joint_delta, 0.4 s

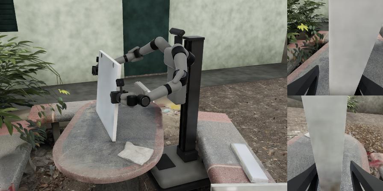R joints -41 53 -38 -68 61 -21 -81, 540 -209 314, 16 98 -11, 98 -15 10, 44. L joints -37 52 -29 -65 57 -18 -89, 528 252 303, 14 -98 -13, -99 -14 -7, 44. Camera 854 1707 839, -31 -89 -34, -94 33 0

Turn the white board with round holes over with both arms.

R505504494497497499508501 L502501502499499494517501
